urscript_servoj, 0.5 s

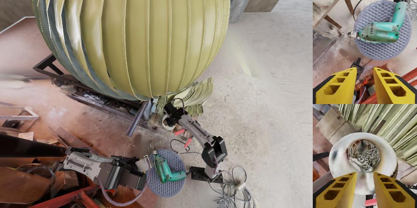R joints 39 115 98 -62 1 4, 333 -38 104, 16 11 -98, 58 -82 0, 30. L joints -97 61 71 -85 -11 -37, 8 123 214, 16 -27 -95, -85 -52 1, 30. Camera 53 5 887, 48 11 -87, 12 -99 -6
servoj([0.6883, 2.0025, 1.7101, -1.0809, 0.0244, 0.0749]) # right
rq_move(174) # right
servoj([-1.7004, 1.0720, 1.2332, -1.4799, -0.1897, -0.6522]) # left
rq_move(174) # left

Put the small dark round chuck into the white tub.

servoj([0.7410, 1.6439, 1.5766, -1.2568, 0.0711, 0.1955]) # right
rq_move(120) # right
rq_move(173) # left
